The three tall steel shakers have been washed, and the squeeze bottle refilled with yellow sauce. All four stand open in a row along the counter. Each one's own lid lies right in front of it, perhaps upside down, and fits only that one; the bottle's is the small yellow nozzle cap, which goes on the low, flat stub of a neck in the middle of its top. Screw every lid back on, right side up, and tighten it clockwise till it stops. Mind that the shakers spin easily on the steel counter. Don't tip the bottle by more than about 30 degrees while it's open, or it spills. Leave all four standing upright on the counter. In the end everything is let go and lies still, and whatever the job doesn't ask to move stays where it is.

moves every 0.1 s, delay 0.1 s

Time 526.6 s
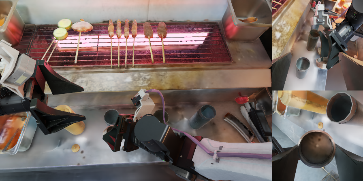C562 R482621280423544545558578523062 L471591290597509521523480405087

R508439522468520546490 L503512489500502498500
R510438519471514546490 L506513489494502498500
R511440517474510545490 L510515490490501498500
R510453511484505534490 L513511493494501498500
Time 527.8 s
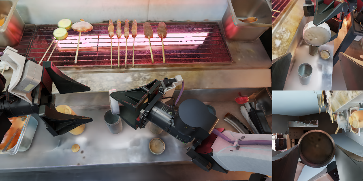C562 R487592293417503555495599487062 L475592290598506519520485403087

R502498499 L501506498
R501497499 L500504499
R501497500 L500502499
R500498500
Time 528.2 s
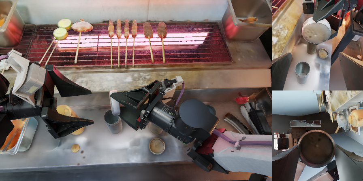C562 R487592293417503555495599487062 L475593289598506519520484403087

hold
hold
L514501502496495500500
L527502505493490499500
L529503506491491499500
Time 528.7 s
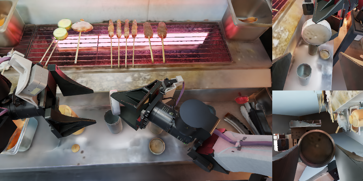C562 R487591293417502555494599487062 L482593289598505519520487403087

L523503511492492500500
L518502513496495500500
L516499512499496500500
L512495509501498500500
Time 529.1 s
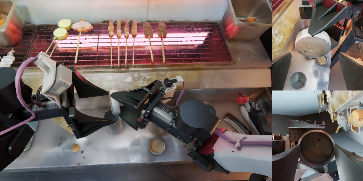C562 R487591293417502555494599487062 L488596290598507521522482404087

L508493507
L504490507503499499494
L502488507504499499494
L501489506504499499464
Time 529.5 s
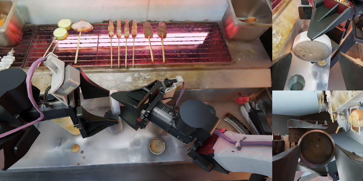C562 R487591293417502555494599487062 L490596290597507522523481404075

L501489506503499499468
L501489506503499499482
L501489504503501499489
L501489504503501499489
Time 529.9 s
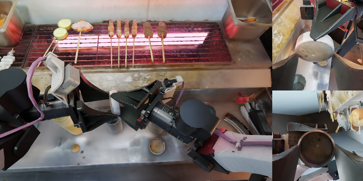C562 R487591292416502555494599487062 L489596291597507522523481405061

L501489504503501499489
L501491503503500499490
R500502500 L501492503
R500503500 L501493502
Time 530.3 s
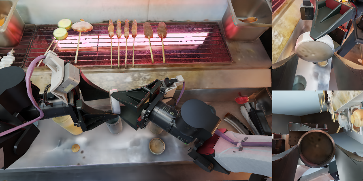C562 R488590293417501555493599488062 L490595291597507522523482404061

R500503500 L501494502
R499504500 L500494502
R499505500 L500495502
R499504500 L500495502
R499505499 L500496501
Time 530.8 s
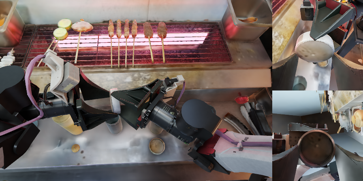C562 R488590293417501556493599488062 L490595291597507522523482404061

R499505499 L500497501
R499506499 L500497501
R499506499499500498516 L499495500502500499490
R500505499499499498516 L499493500
R502505498499499499522 L496492497504501499490
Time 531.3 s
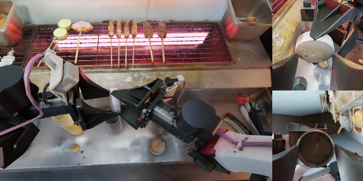C562 R488589293417500556492599488077 L490593292597505522523484404061

R504504498499499499511 L492496493503502500490
R511515503500502495506 L485497492500502500490
R518526509500507491500 L477499494498502500490
R524554515504516476500 L476507508481497502490
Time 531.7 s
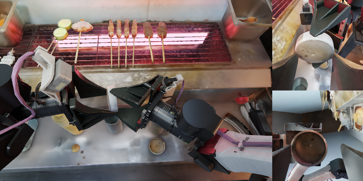C562 R488589293416500555493599489088 L487590290597505522523484404061

R528579516508524463500 L479513520466493503490
R524589511515524451500 L484523531456485509490
R516574507523520447500 L487544530447480515490
R503563501529513444500 L491560527452478529490
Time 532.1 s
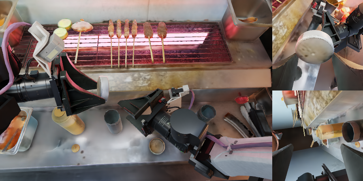C562 R494621292437533570544590497088 L481593299592528529540443428061

R491555500533509442500 L493568525459480540490
R479543499537507445500 L495573514471489553490
R476537498539508448500 L491576506479497561490
R483536496539514451500 L487569498490507562490
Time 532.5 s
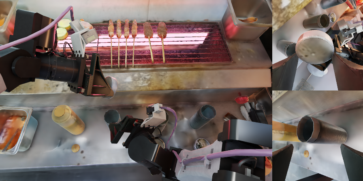C562 R485640287455539580582553520088 L483606302568571519569446452061

R489535495540519455500 L482563494496515560490
R498534493537523463500 L478555490498519555490
R505534491533524469500 L477550488499521550490
R507529494525520479500 L476546484497520541490
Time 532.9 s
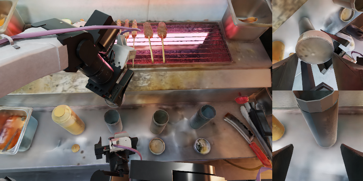C562 R478660282482519597598501518088 L483619301522597509577489438061

R506526495518515487500 L476542481494518535490
R504513500509508496500 L479536481492510521490
R500504502502502502500 L483531483492504510490
R498497502500500504500 L483524484492501505490
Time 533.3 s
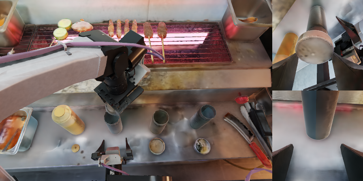C562 R479666282489511599599493511088 L482624300509599509572500431061

R497497501500500504500 L481523480490501507490
R498497499500500503500 L479523478489502508490
R498498499 L480522478490502508490
R498498499 L480522478490502508490
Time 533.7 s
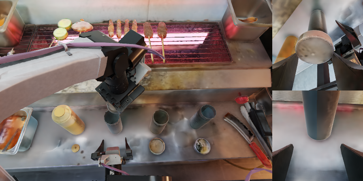C562 R479666282489511599599493512088 L482625300509599509572500431061

R498497499500500503500 L480522478490502508490
R498497499500500503500 L483519482491502507490
R498497500 L488514488493501505490
R498497500 L492509493496500503490
